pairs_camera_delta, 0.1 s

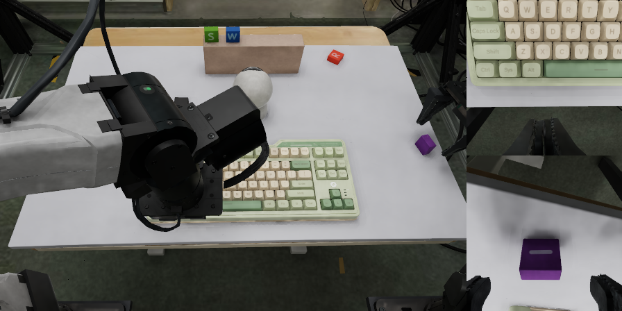R 389 -40 628, -34 58 74, 28 82 -50, 68. L -66 71 487, -2 36 93, 100 0 2, 0. Camera 550, 1 -54 -84

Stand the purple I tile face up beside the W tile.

R: position x=-5 y=+8 z=+4 rotation rx=-3.6 ry=-9.5 rz=+5.4 grip=-17 | L: position x=+0 y=+0 z=+0 rotation rx=-0.1 ry=-0.1 rz=+0.1
